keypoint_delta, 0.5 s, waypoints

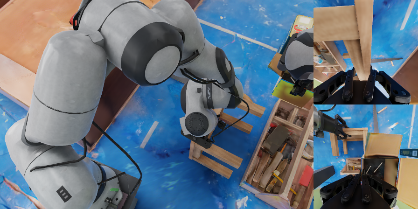R 388 712 393, 0 100 0, 55 0 84, 3. L 144 936 410, 25 86 43, -83 -3 55, 47. Camera 1184, -8 89 46, 100 9 0

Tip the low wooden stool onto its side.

R500500500502500504498500497 L494496499532501477467499521
